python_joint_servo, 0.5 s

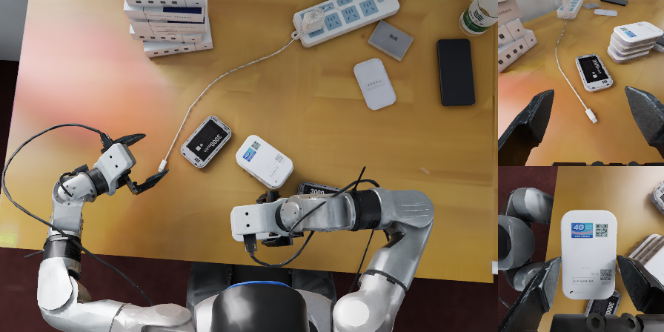R joints -71 -43 54 -38 77 80 6, 172 -10 99, -3 40 -92, 100 6 -1, 63. L joints -29 73 -43 23 -59 -14 -56, 311 194 87, 45 -78 -43, -86 -51 1, 77. Camera 131 14 1115, 14 0 -99, -4 -100 0
right.servo_j([-1.231, -0.747, 0.937, -0.664, 1.335, 1.398, 0.100])
right.gripper.move(0.063)
left.servo_j([-0.506, 1.282, -0.757, 0.404, -1.022, -0.237, -0.970])
left.gripper.move(0.077)

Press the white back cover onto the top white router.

right.servo_j([-0.810, -1.441, 0.873, -0.745, 0.835, 0.862, 0.604])
right.gripper.move(0.051)
left.gripper.move(0.078)
